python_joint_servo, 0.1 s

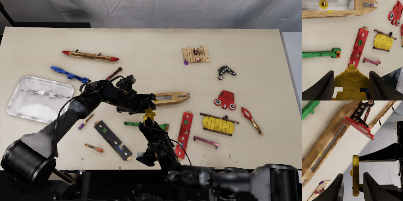R joints 83 83 -42 -74 50 -6, 196 -13 179, 80 29 -53, 25 64 72, 22. L joints -32 95 -65 -43 50 -12, 259 -1 168, 2 -63 -77, 8 -77 63, 38. Camera 7 2 933, 34 -2 -94, 0 -100 2
right.servo_j([1.453, 1.445, -0.724, -1.297, 0.867, -0.105])
right.gripper.move(0.022)
left.servo_j([-0.557, 1.660, -1.131, -0.757, 0.876, -0.217])
left.gripper.move(0.038)

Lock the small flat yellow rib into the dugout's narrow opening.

right.servo_j([1.408, 1.468, -0.734, -1.332, 0.832, -0.087])
left.gripper.move(0.000)
